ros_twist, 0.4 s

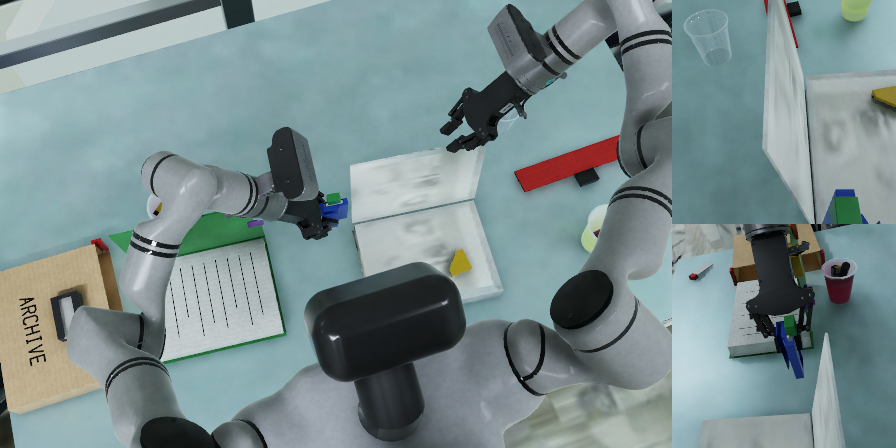R 359 -250 229, -5 66 -75, 98 -10 -15, 28. L 331 -39 148, -1 -59 -81, -99 11 -7, 22. Camera -68 83 1194, 34 -12 -93, -32 -95 0

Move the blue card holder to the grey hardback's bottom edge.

right_twist: {linear: {x: -0.006, y: -0.043, z: -0.006}, angular: {x: 0.00, y: 0.01, z: -0.01}}
right_gripper: {position: 0.028}
left_twist: {linear: {x: 0.038, y: -0.002, z: 0.002}, angular: {x: 0.00, y: 0.00, z: 0.00}}
left_gripper: {position: 0.000}
